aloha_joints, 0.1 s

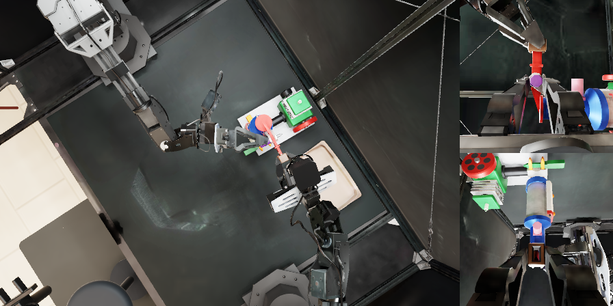R joints -37 -16 24 35 40 -49, 201 -85 270, 10 77 -63, -99 13 0, 19. L joints -1 12 21 -71 -63 -37, 184 -26 270, 85 -52 0, 0 0 -100, 15. Camera 92 -31 1059, 2 3 -100, 84 -55 0
[-0.019, 0.205, 0.373, -1.236, -1.103, -0.640, 0.22, -0.652, -0.285, 0.413, 0.608, 0.706, -0.858, 0.29]

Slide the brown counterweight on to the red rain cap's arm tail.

[-0.019, 0.205, 0.373, -1.236, -1.103, -0.640, 0.00, -0.638, -0.262, 0.393, 0.605, 0.699, -0.853, 0.00]
